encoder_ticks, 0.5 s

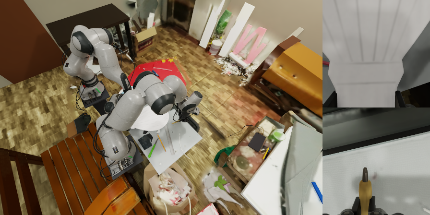R joints -1 40 1 -115 2 139 5, 511 -326 51, -27 4 -96, -13 -99 0, 14. L joints -41 36 -32 -134 72 154 -122, 97 -132 63, 14 -4 -99, -24 -97 0, 69. Camera 103 -657 1131, 27 42 -86, 85 -53 0
2039,2498,2061,738,2071,3625,2104,14,1585,2459,1682,525,2862,3797,661,69

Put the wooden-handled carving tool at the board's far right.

1998,2541,2043,750,2059,3660,2052,0,1568,2495,1695,561,2802,3780,524,29
